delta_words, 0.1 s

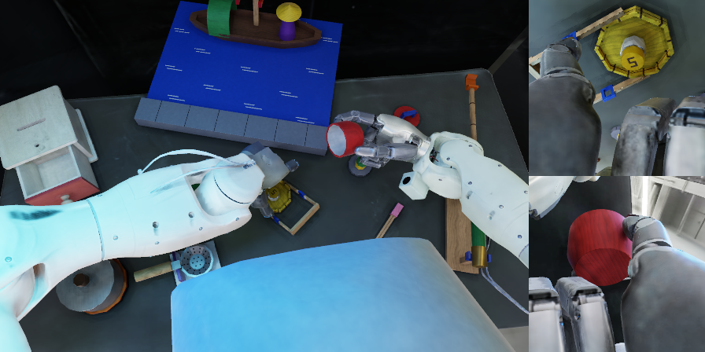R 152 604 297, -89 -26 -36, 44 -41 -80, 59, tips -49 -62 202, -47 -133 201, -20 -77 98, -1 -80 91, 17 -86 81. L 17 739 256, 0 100 0, 39 0 92, 95, tips -62 47 198, -65 158 196, -20 75 101, 0 78 94, 18 84 83. Camera 791, 0 93 36, 100 0 0

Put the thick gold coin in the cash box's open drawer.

R right 0 tipaway 0 close 43t500500500i500500500 L tipaway 0 close 21t503507501i504493502
